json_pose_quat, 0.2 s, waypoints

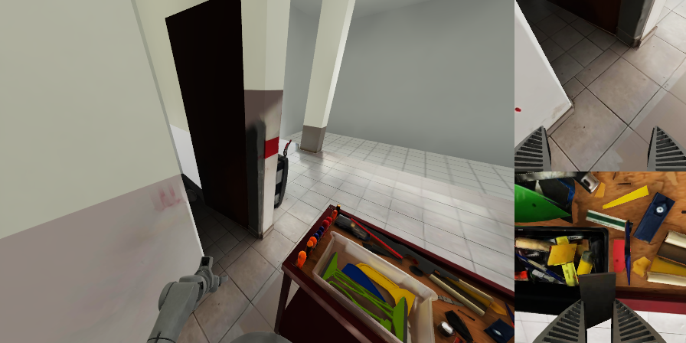R 214 -843 156, 4 -32 -95, 72 66 -19, 30. L 447 236 -181, 51 0 -86, 1 -100 0, 119. Base. Camera 53 25 662, 87 -1 -50, -1 -100 0
{"right": {"position": [0.214, -0.843, 0.156], "rotation": [0.084, 0.386, 0.908, -0.140], "gripper": 0.030}, "left": {"position": [0.447, 0.236, -0.181], "rotation": [0.000, -0.964, -0.006, -0.264], "gripper": 0.119}, "base": [0.000, 0.000, 0.000]}

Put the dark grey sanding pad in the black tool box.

{"right": {"position": [0.181, -0.882, 0.148], "rotation": [0.096, 0.365, 0.912, -0.160], "gripper": 0.025}, "left": {"position": [0.447, 0.236, -0.182]}}
